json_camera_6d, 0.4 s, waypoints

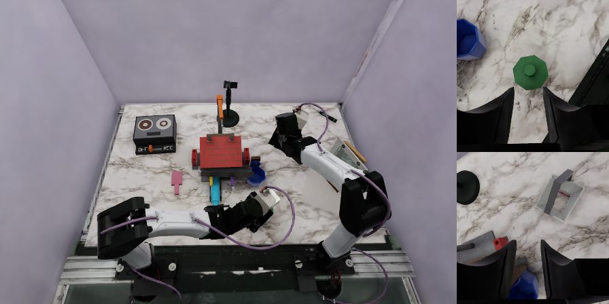R 201 -47 1004, 8 -30 95, 91 40 5, 34. L 109 213 884, 65 -11 75, 60 68 -42, 41. Camera 954, 2 -56 -83
{"right": {"position": [0.201, -0.047, 1.004], "rotation": [0.400, -0.864, -0.306, 0.913, 0.405, 0.051], "gripper": 0.034}, "left": {"position": [0.109, 0.213, 0.884], "rotation": [0.466, -0.720, -0.514, 0.598, 0.685, -0.417], "gripper": 0.041}}

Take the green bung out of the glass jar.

{"right": {"position": [0.218, -0.058, 1.009], "rotation": [0.372, -0.805, -0.463, 0.830, 0.511, -0.223], "gripper": 0.035}, "left": {"position": [0.116, 0.197, 0.871], "rotation": [0.408, -0.739, -0.535, 0.634, 0.652, -0.416], "gripper": 0.042}}
